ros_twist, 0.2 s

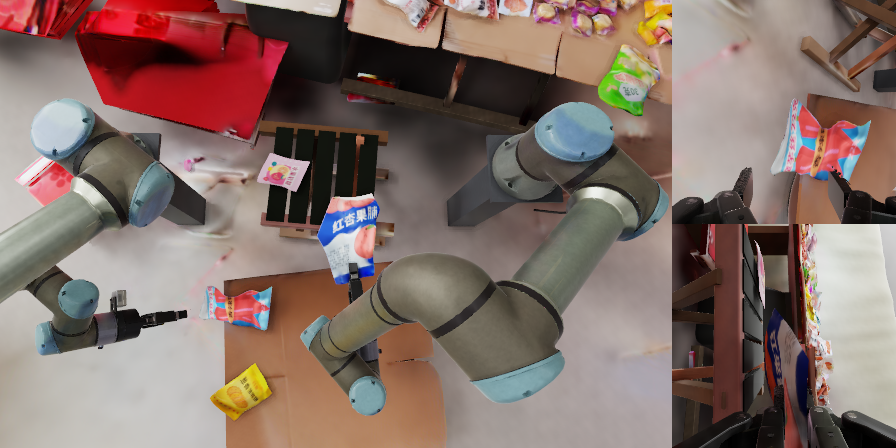R -220 -72 386, 99 10 3, -3 -1 100, 15. L -339 402 227, 14 -70 -70, 13 -69 71, 64. Camera -304 -23 1426, 18 -1 -98, 0 -100 1

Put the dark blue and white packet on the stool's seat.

right_twist: {linear: {x: 0.327, y: 0.136, z: 0.012}, angular: {x: -0.03, y: 0.06, z: -1.02}}
right_gripper: {position: 0.015}
left_twist: {linear: {x: 0.000, y: 0.000, z: 0.000}, angular: {x: 0.00, y: 0.00, z: 0.00}}
left_gripper: {position: 0.064}
